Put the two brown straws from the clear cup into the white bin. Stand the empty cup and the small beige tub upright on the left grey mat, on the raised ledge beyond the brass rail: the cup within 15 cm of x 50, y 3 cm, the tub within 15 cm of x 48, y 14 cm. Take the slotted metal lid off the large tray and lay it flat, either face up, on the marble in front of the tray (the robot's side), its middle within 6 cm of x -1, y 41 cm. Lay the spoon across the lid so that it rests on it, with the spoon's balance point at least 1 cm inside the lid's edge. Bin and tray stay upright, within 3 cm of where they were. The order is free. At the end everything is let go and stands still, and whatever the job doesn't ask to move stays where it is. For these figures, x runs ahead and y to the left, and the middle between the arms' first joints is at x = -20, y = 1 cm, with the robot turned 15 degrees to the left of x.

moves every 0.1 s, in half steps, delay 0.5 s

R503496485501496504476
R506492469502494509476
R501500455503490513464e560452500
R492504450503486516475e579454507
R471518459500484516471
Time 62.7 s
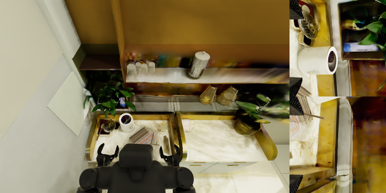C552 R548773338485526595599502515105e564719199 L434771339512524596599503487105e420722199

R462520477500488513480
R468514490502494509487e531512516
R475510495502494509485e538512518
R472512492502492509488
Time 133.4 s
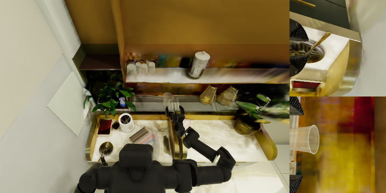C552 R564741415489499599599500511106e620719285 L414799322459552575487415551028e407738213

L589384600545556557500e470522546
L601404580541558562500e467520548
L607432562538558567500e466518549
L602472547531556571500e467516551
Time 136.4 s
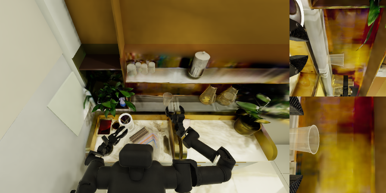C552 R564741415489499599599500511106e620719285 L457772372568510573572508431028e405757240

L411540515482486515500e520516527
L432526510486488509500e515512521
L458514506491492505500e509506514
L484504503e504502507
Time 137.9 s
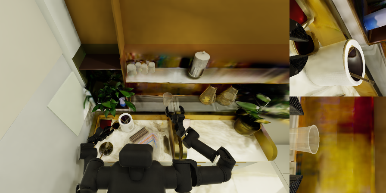C552 R564741415489499599599500511106e620719285 L424795381550551570574517435028e410764254

L517524511494510505500
L515520511494508505500
L511514509495506504500
L509512508
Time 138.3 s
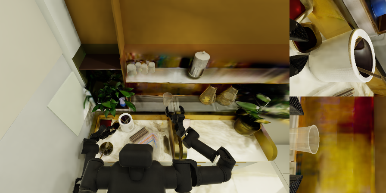C552 R564741415489499599599500511106e620719285 L429801384553559561566517427028e406763260

L508512506
L508512506
L505510506
L505508506
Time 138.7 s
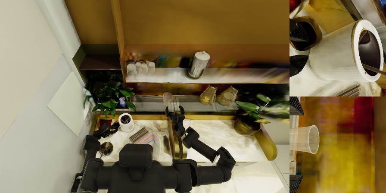C552 R564741415489499599599500511106e620719285 L432805386554563555561515422028e404763265

L505508506
L505504503501500502472
L503502503501500502472
L503500500500500500481
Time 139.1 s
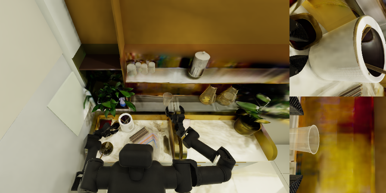C552 R564741415489499599599500511106e620719285 L433808387554564555561515422028e404763266

hold
L502502499
hold
hold
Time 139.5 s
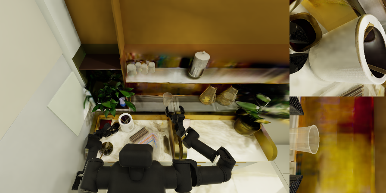C552 R564741415489499599599500511106e620719285 L433808388554564555561516422006e405763267

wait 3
L502500490
L505500481
L507500468
L508500462
L511498457
L512496456
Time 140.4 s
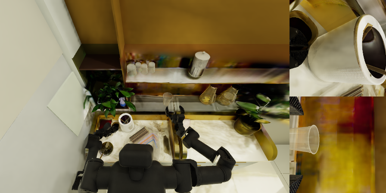C552 R564741415489499599599500511106e620719285 L433808387554564555561516422005e405763266

L508498472
L509486474
L513474463
L515470464
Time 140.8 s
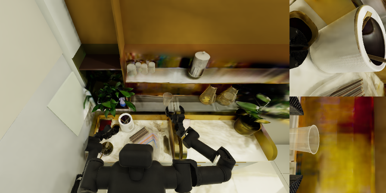C552 R564741415489499599599500511106e620719285 L436808380554564555560515422005e406763260

L511472473
L504482489
L499490498
L497496503
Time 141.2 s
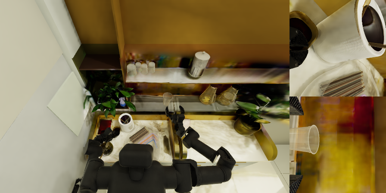C552 R564741415489499599599500511106e620719285 L439806373554564554561515422005e406763254

L497496503
L497496503
L497496503
L498496501
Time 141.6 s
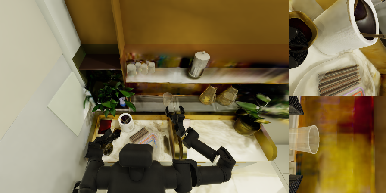C552 R564741415489499599599500511106e620719285 L441803369554564554561515422005e407762249

L498496501
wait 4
L504482492500498500496
L507466484500494500496
L516434466500490500496
L521412454500486500496
L530400452506488495496
L534402451511490491496
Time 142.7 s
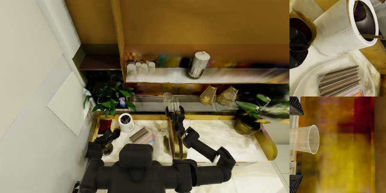C552 R564741415489499599599500511106e620719285 L440801369554564555561516422005e407762248

L553422474511504491496
L576436497511518491496e488504520
L580452511508522491496e479510544
L570462515508520494496
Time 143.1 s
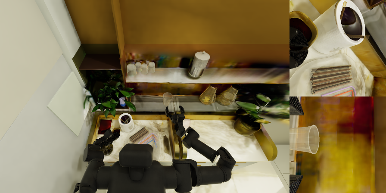C552 R564741415489499599599500511106e620719285 L444785362549562561568516428005e410761243

L568468516508522494496
L542482509505514496496
L540482514502512499496
L555478519500516500496
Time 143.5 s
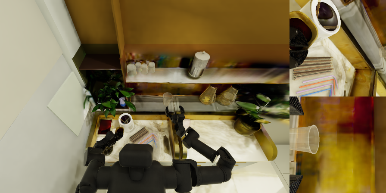C552 R564741415489499599599500511106e620719285 L457772359557555561564517425005e411761242

L567470524502518499496
L544480515500512500496
L542486522
L552490534
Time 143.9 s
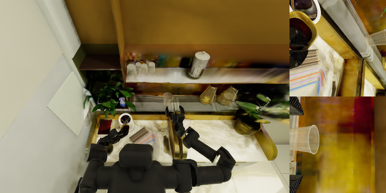C552 R564741415489499599599500511106e620719285 L469767362566551555554518418005e409763253

L566486541
L543490527
L542492528
L547496541500498500496
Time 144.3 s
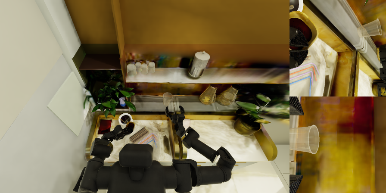C552 R564741415489499599599500511106e620719285 L478763367569551550549517415005e410765267

L560494547502496499496
L541496531
L543496529
L549496543498496501496
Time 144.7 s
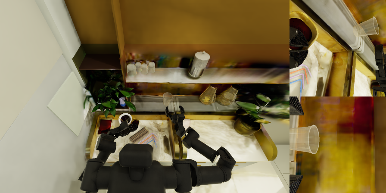C552 R564741415489499599599500511106e620719285 L486762372569551550549518415005e413766277

L560492547
L543492529
L540496532500498500496
L549496543500494500496
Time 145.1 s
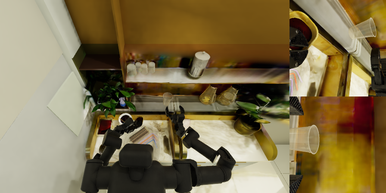C552 R564741415489499599599500511106e620719285 L497761381568551553551518416005e421766288

L561494545e535480551
L541496531e513482541
L532496536498494504496
L540496548497490505496
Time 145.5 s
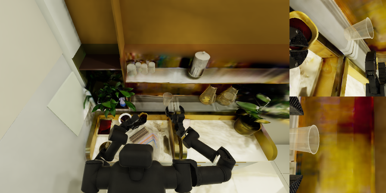C552 R564741415489499599599500511106e620719285 L505760388567551554553518417005e428764296

L552492553497492505496
L531494537497496503496e525472542
L517496543497490503496e509466548
L505498566495480507496
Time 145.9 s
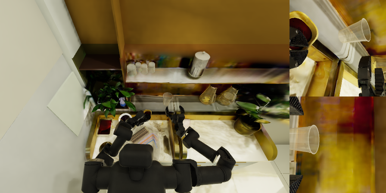C552 R564741415489499599599500511106e620719285 L513760396565552556556517419005e435761304

L510494575495478507496
L507490552498486504496
L501496551498486504496
L506500563495482504496
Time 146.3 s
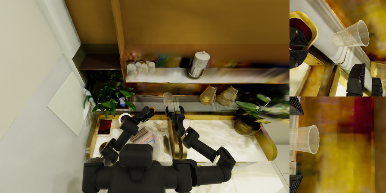C552 R564741415489499599599500511106e620719285 L521759405560554558561517422005e441755313

L502498571495480504496
L498496557497484505496
L498506544497492505496
L501510538498496504496
